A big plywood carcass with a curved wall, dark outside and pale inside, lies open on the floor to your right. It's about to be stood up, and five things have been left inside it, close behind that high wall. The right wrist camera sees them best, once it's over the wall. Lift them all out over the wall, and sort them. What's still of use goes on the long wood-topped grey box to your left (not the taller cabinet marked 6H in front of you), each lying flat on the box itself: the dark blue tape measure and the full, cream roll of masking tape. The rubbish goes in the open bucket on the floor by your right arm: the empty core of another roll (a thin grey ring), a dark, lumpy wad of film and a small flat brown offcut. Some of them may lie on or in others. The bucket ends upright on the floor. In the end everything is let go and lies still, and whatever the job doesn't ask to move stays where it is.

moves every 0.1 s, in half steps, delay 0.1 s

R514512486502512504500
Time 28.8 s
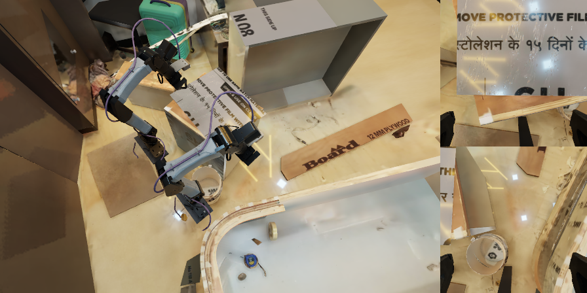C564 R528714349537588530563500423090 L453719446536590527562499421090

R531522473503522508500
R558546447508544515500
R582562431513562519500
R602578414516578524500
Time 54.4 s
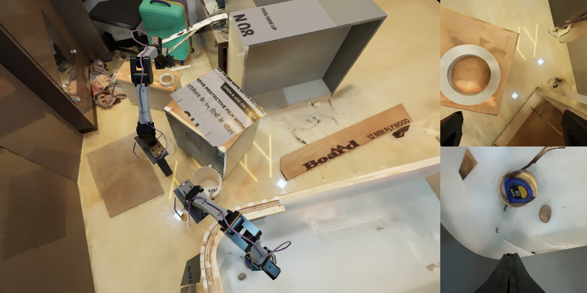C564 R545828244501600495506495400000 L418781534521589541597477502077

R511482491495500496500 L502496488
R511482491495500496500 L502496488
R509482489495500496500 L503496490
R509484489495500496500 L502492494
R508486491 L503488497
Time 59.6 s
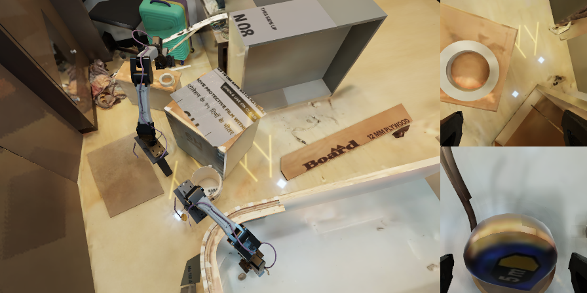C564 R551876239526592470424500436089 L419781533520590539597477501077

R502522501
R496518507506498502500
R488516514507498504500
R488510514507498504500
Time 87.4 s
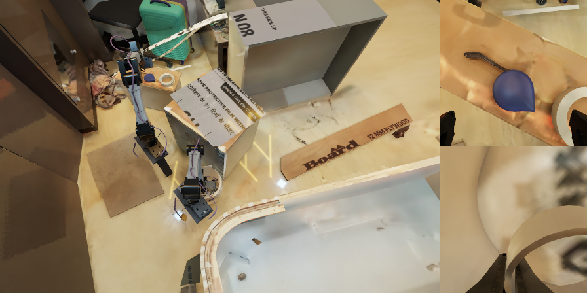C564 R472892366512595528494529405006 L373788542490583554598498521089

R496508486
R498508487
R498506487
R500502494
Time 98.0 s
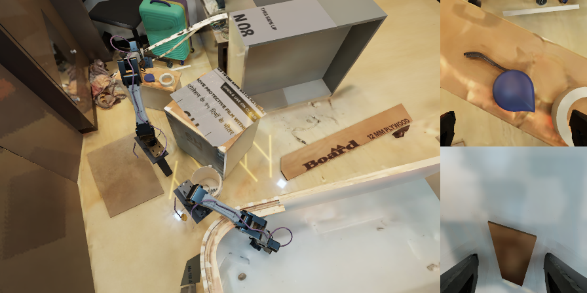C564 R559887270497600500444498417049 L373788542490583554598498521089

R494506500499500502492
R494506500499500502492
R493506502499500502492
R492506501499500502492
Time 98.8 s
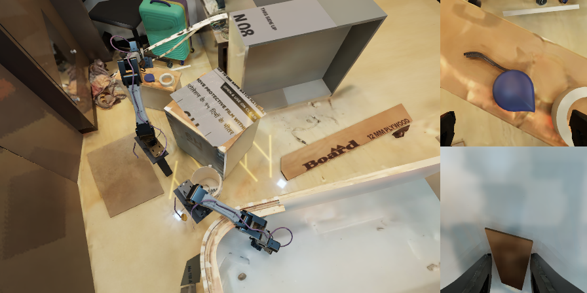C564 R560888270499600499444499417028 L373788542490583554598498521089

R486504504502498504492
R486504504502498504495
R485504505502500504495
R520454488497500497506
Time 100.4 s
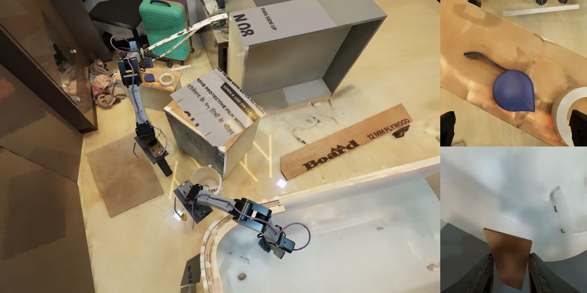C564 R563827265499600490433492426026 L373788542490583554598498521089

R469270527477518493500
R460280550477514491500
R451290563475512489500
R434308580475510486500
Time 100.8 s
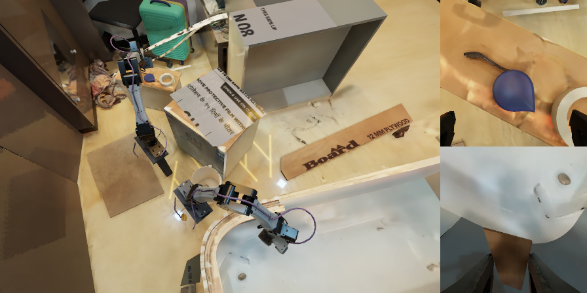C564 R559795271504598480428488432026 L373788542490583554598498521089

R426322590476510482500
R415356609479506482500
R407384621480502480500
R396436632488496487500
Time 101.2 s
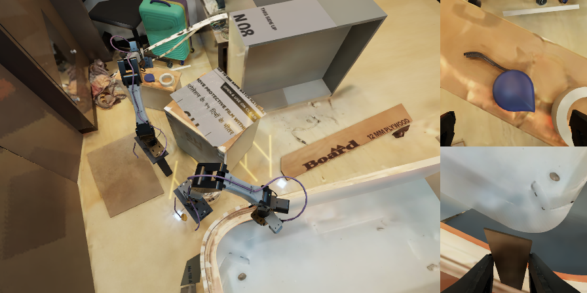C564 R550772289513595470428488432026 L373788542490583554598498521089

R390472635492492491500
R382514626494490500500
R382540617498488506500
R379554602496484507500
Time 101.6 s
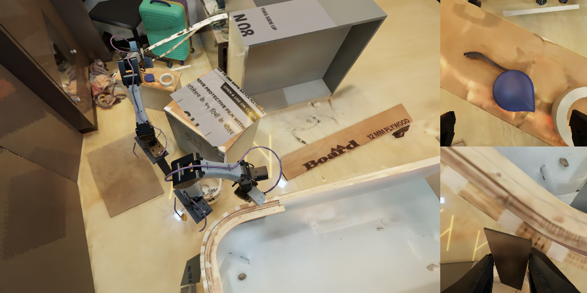C564 R535771312518593469436487424026 L373788542490583554598498521089

R378558593498482506500
R382560583500478500500
R386564579501476496500
R400570580506472490500
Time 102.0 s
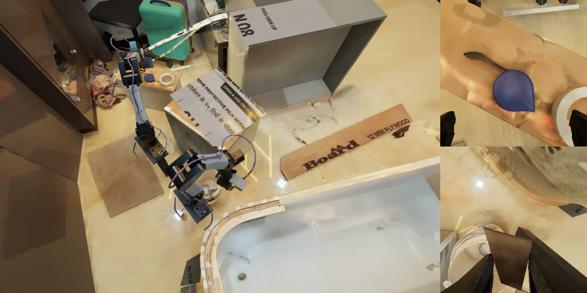C564 R512784330513594468454478414026 L373788542490583554598498521089

R412574588511470483500
R427578611527470481500
R437580636541470477500
R437588641550478490500
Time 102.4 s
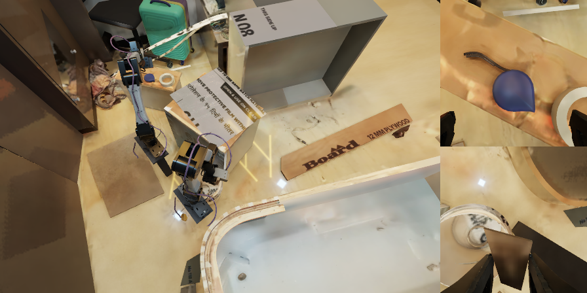C564 R492801342525593473481477405026 L373788542490583554598498521089

R431596636553482506500
R432590605546490520500
R433582579538494532500
R445558558531496532500
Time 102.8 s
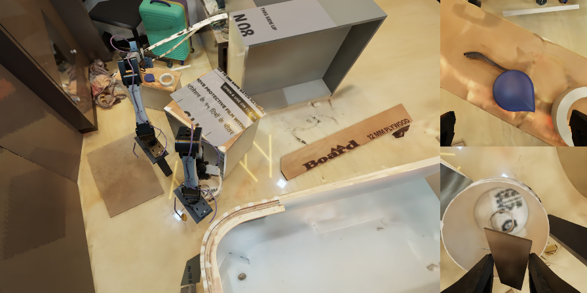C564 R480818354524596489494490401026 L373788542490583554598498521089

R455538546524496528500
R472514539518496518500
R484498534514496512500
R492492525510498506500
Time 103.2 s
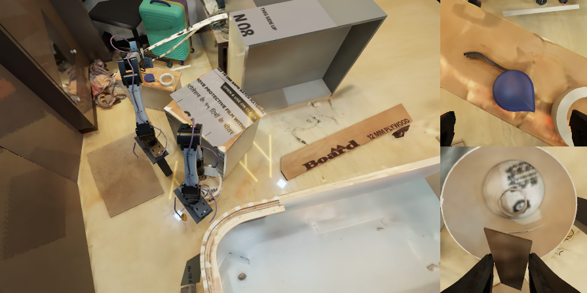C564 R474826358512599497495498400026 L373788542490583554598498521089

R496490517506498502500
R498490512
R501490508
R501490508
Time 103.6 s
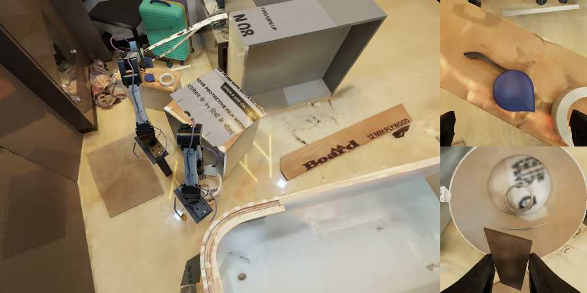C564 R474826359510599500495501400026 L373788542490583554598498521089

R501490508
R500492506
R500494506
hold
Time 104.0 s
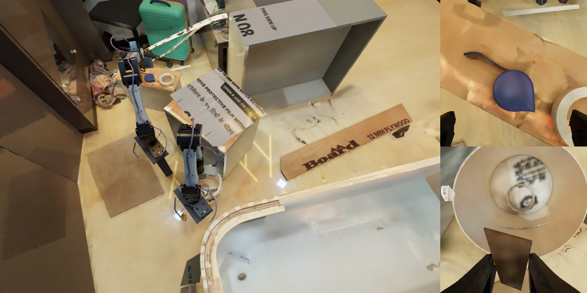C564 R474825360510599501495501400026 L373788542490583554598498521089

hold
hold
hold
hold
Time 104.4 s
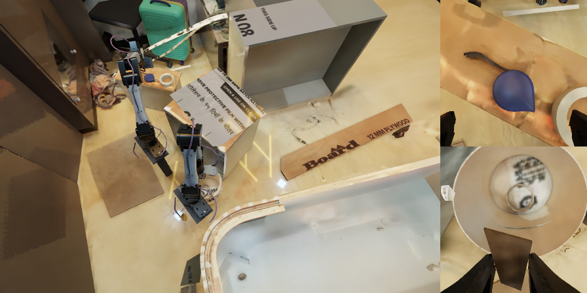C564 R474824360510600500496501400026 L373788542490583554598498521089

R503522503500496494500
R506542502498492490500
R510582503497484482500
R517610501498478475500
R522626508506476468500
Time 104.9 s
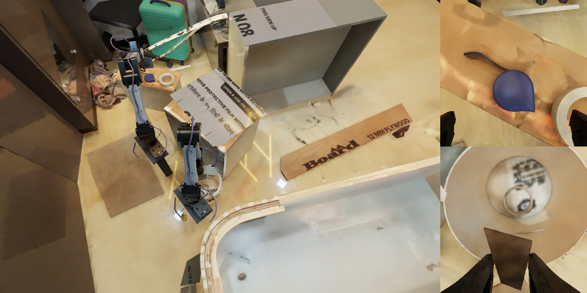C564 R473832359513599497501497400026 L373788542490583554598498521089

R526626519516476466500
R525618526523480470500
R524612528526482472500
R523598519527486478500
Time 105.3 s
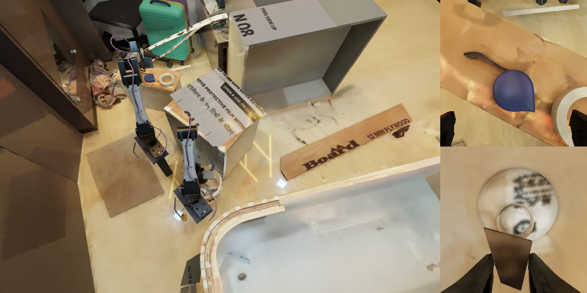C564 R474852359525597500513496401026 L373788542490583554598498521089

R519592511524490484500
R513580509523492491500
R507574511521492497500
R500568513519492503500
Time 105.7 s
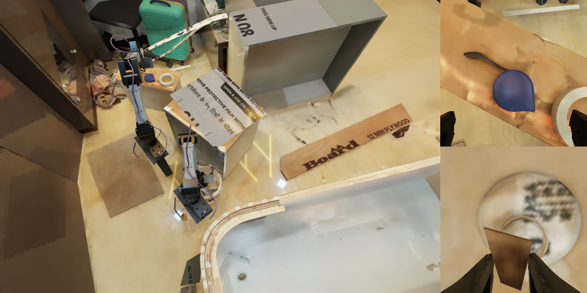C564 R476870360530595512520506402026 L373788542490583554598498521089

R494566510515492507500
R490564502510492513500
R488564492506492518500
R488562477499492520500
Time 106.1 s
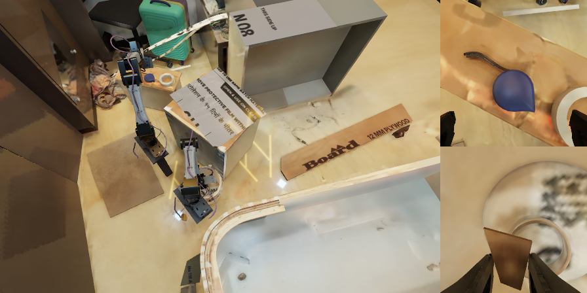C564 R475881363526595519524513404026 L373788542490583554598498521089

R486562470494490519500
R484556463490488518500
R484552457487488515500
R485546450484488513500
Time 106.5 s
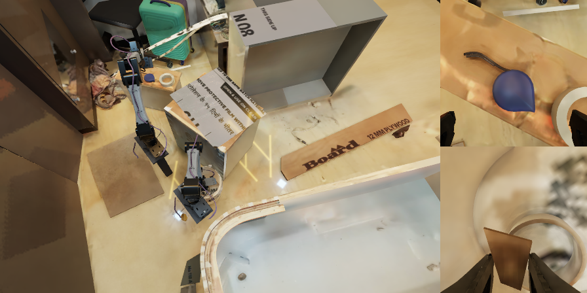C564 R473889362518596520526515405026 L373788542490583554598498521089

R487544447482488511500
R488536443482492509514
R489534436478494507513
R492530423474496506508
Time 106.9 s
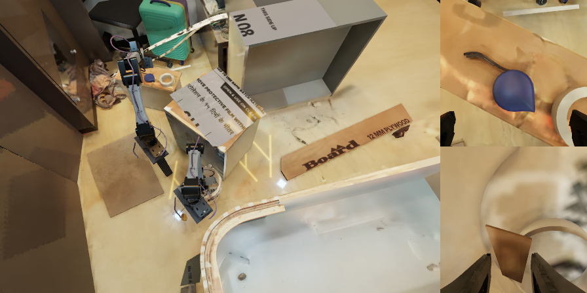C564 R472892365513596524530520407034 L373788542490583554598498521089

R496528418472498505500
R496528418473500504500
R498528416473500504500
R496526418472500502500
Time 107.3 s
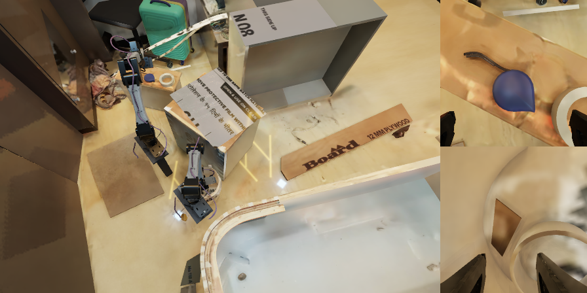C564 R472893366512596526531521407038 L373788542490583554598498521089

R496524418472500502500
R498522416469500502500
R499522415467500501500
R499520415467500501500
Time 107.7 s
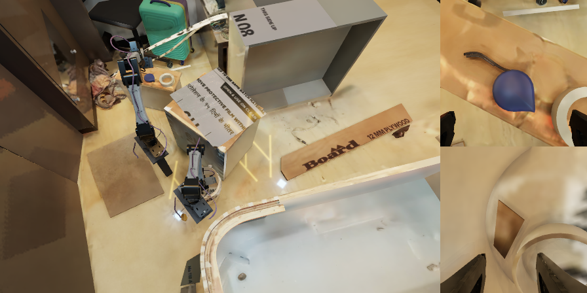C564 R472893366511595528531524408038 L373788542490583554598498521089

R499520415467500501500
R499520415467500501500
R499520415466500500500
R498520416466500500500
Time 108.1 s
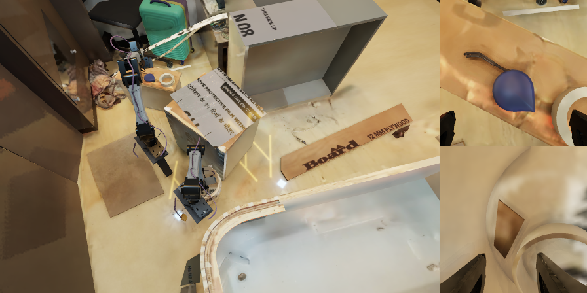C564 R472893367511595528531524408038 L373788542490583554598498521089

R501518419466500500500
R500518416466500500500
R500518416466500500500
R499518418466500500500
R501518419466500500500
R501518419466500500500
R501518419466500500500
R501518419466500500500
R501518419466500500500
R501518419466500500500
R500500500500500500500
hold
R501498496
R500498494
R500498494
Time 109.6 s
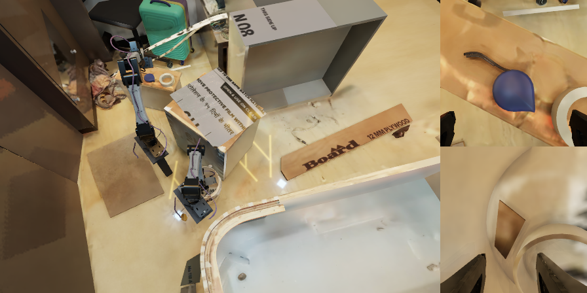C564 R472893367510595530531525408038 L373788542490583554598498521089

hold
R498482493498502499500
R496464489500504497500
R498442487501506496500
R500418516514510493500
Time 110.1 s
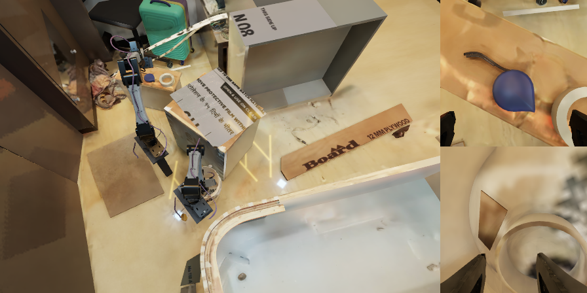C564 R471893358509598520532516407038 L373788542490583554598498521089

R506394579530516489500
R508382602536518489500
R509376607534520487500
R511374607532522488500
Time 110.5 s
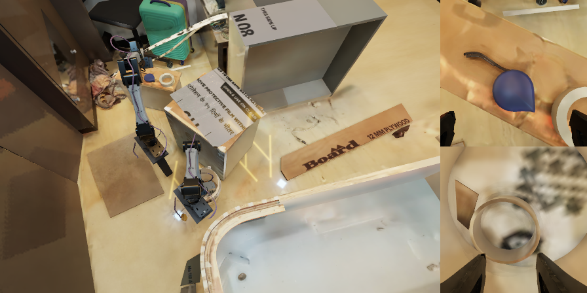C564 R470882351513599510530506405038 L373788542490583554598498521089

R512364615530524489500
R511354620529524491500
R512338613524528497500
R512326600518530500500
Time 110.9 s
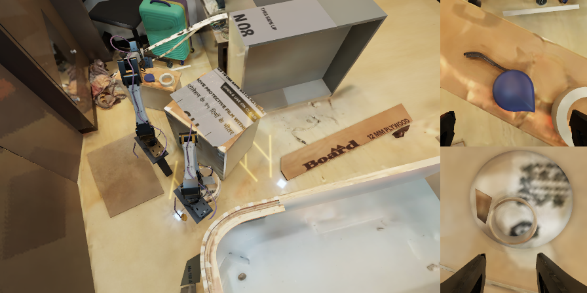C564 R471864355517598505523501403038 L373788542490583554598498521089

R520320575514534502500
R524322552512534502500
R538328527510534495500
R548332512509530487500
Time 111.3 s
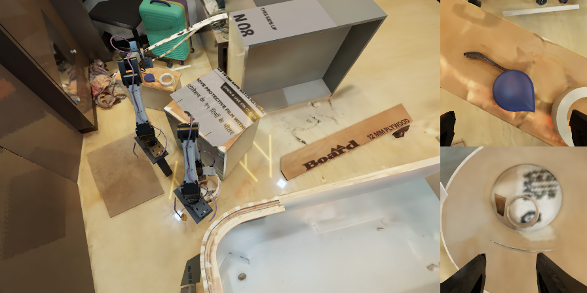C564 R473837361516599499510498401038 L373788542490583554598498521089

R571332497508530475500
R592332484507530464500
R613340460502538460500
R622350431497544461500
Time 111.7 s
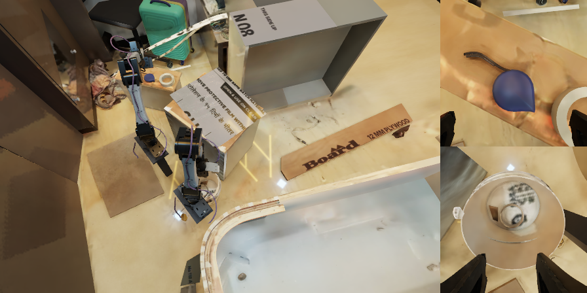C564 R481812357522597492495493400038 L373788542490583554598498521089

R621372398491558474500
R613388383489568485500
R605404392495574493505
R601414410504574495505
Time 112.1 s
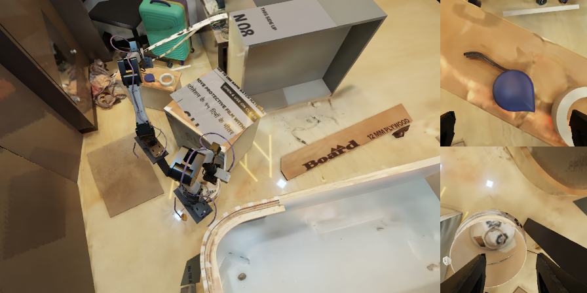C564 R497793338519594472459481411039 L373788542490583554598498521089

R618414420512572486509
R637410425516572475507
R656412415516568463510
R665418402509564458506
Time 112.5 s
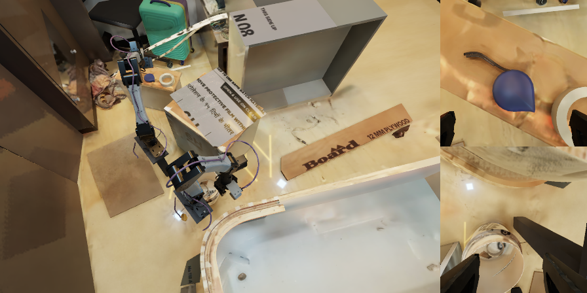C564 R511780321497594465423476440050 L373788542490583554598498521089

R660446377501562462508
R655466359496560462506
R636508343494560466508
R621536333492558469506
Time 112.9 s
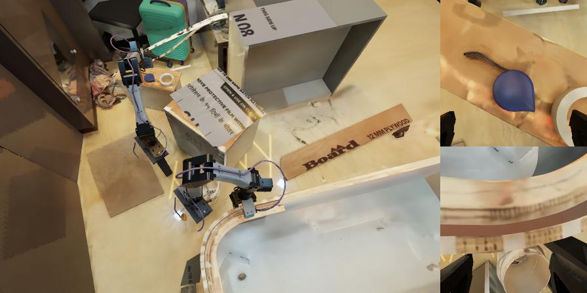C564 R528774301484594470406476475060 L373788542490583554598498521089

R602572334493556471507
R595592336493554471505
R583610344492552467500
R577622345491550464500
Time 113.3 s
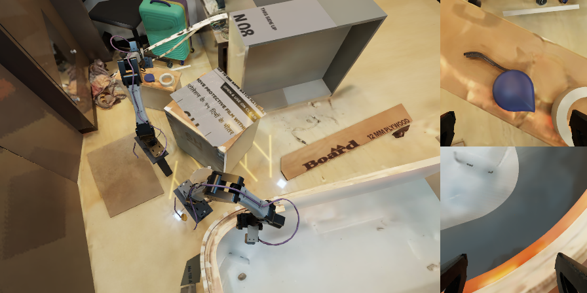C564 R531790279466592482406466505067 L373788542490583554598498521089

R569630348487550460500
R566636346484550457500
R567638339475550452500
R567638331469550450500
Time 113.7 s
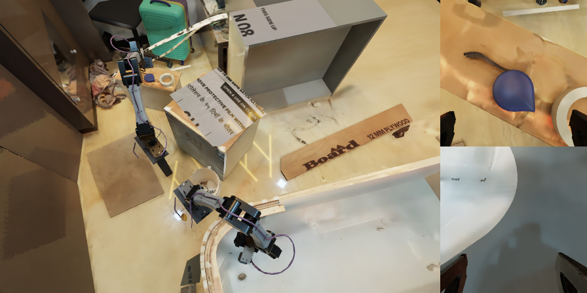C564 R529814262461592500411463528067 L373788542490583554598498521089

R571636321462548446500
R574634311457546445500
R574630308451542443500
R574626308447540445500
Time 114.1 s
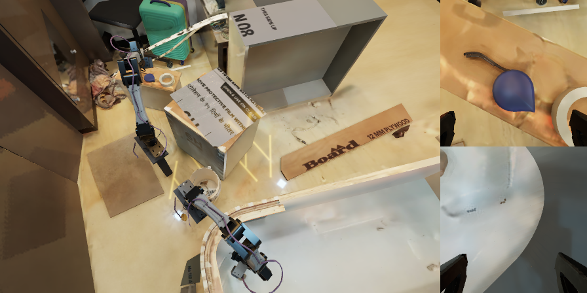C564 R529840245471595507418471549067 L373788542490583554598498521089

R570610331448532450500
R570596350451524456500
R570560375453516463500
R568534390456512468500
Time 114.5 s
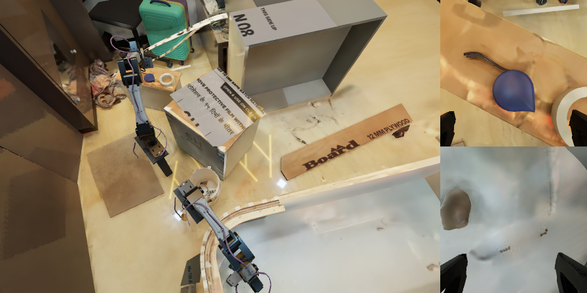C564 R528864233482598504424484563067 L373788542490583554598498521089

R566500398459508471500
R566482398460508473500
R563472404461506475500
R562470406463506476500
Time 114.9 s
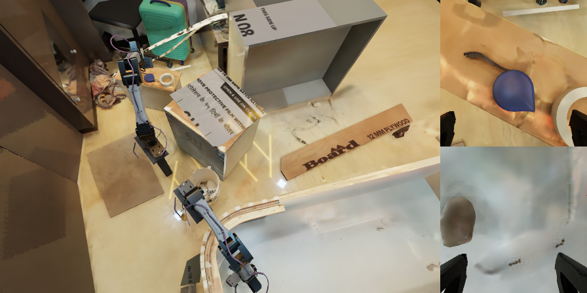C564 R529870232485599502424487564068 L373788542490583554598498521089

R559470409463506476500
R559470409463506476500
R556472413464506477500
R552472421467504480500
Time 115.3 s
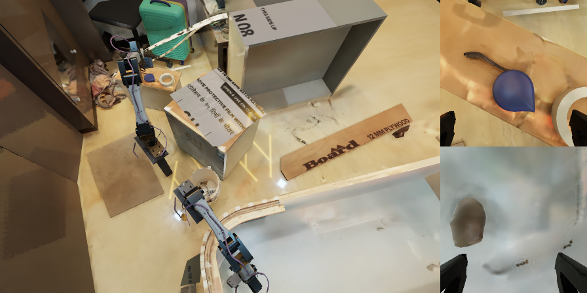C564 R531870230488599500425491565068 L373788542490583554598498521089

R545472428472502484500
R539472439475502486500
R534476448479500487500
R525484461485500490500
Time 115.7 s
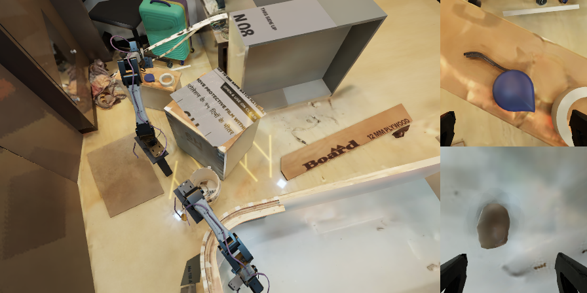C564 R534868224492599492426499567068 L373788542490583554598498521089

R514494478491500495500
R502504494
R499506502
R497506503
